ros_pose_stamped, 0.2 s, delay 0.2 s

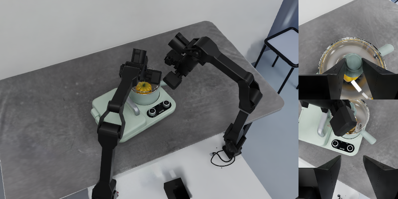R 296 -142 285, 34 18 -92, 48 -88 1, 41. L 442 -59 196, 53 -44 -73, -63 -77 1, 25. Camera -376 296 1184, 54 -26 -80, -42 -91 1
right_pose: {position: {x: 0.2956, y: -0.1423, z: 0.2851}, orientation: {x: -0.951, y: -0.242, z: -0.190, w: 0.044}}
right_gripper: {position: 0.0414}
left_pose: {position: {x: 0.4416, y: -0.0587, z: 0.1963}, orientation: {x: 0.876, y: -0.311, z: 0.346, w: 0.127}}
left_gripper: {position: 0.0253}

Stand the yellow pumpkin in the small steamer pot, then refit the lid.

right_pose: {position: {x: 0.2956, y: -0.1423, z: 0.2852}, orientation: {x: -0.951, y: -0.242, z: -0.190, w: 0.044}}
right_gripper: {position: 0.0418}
left_pose: {position: {x: 0.4421, y: -0.0590, z: 0.1889}, orientation: {x: 0.875, y: -0.312, z: 0.347, w: 0.126}}
left_gripper: {position: 0.0000}
